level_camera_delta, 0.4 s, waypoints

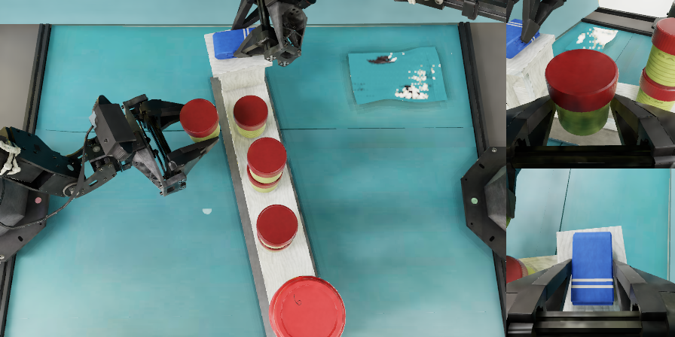R -24 619 404, -70 71 -9, -14 -1 99, 39. L -84 640 262, 87 18 45, 46 0 -89, 50. Camera 797, -1 96 29, 100 1 0

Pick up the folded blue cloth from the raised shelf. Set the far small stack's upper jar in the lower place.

R499505499500501499526 L497519494499501502484
